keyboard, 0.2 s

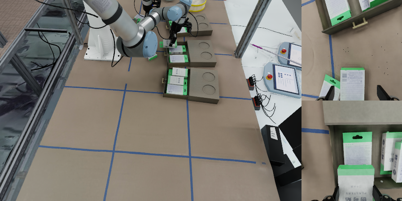R 147 912 1161, -23 97 -1, -2 -1 -100, 71. L -13 897 1444, 5 95 31, -16 32 -93, 87. Camera 985, 0 82 57, 100 0 0

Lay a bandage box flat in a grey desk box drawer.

R> d9 w1 L> a6 w2
